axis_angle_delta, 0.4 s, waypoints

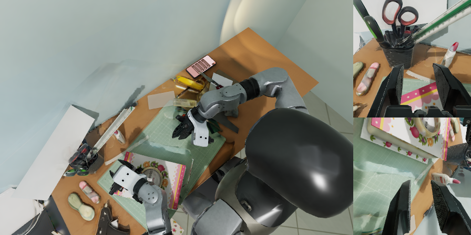R 238 46 157, 8 68 -73, 47 62 63, 23. L 288 261 145, 91 28 -32, 30 -95 3, 36. Camera 91 166 770, 31 -24 -92, -62 -78 0

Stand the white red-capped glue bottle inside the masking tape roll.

right position: 2.5 -6.6 0.9; rotation: 0.54 0.76 -0.36 32.7; gripper: 2.3
left position: 4.7 -5.2 -1.9; rotation: 0.16 -0.03 0.99 14.0; gripper: 3.6
